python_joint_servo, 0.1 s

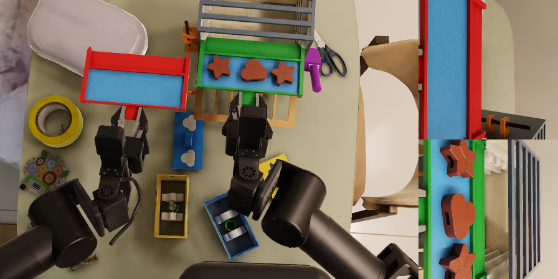R joints -12 -18 49 -114 -46 29 -66, 461 -17 214, 89 -3 -45, -3 -100 0, 28. L joints 1 59 -44 -126 55 4 51, 424 217 199, 91 -3 -42, -3 -100 0, 28. Camera 163 45 1168, 22 1 -97, 5 -100 0
right.servo_j([-0.209, -0.306, 0.858, -1.985, -0.797, 0.503, -1.152])
right.gripper.move(0.028)
left.servo_j([0.022, 1.031, -0.762, -2.195, 0.968, 0.067, 0.885])
left.gripper.move(0.028)

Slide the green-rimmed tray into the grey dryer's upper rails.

right.servo_j([-0.254, -0.298, 0.854, -1.938, -0.826, 0.494, -1.142])
right.gripper.move(0.000)
left.gripper.move(0.000)
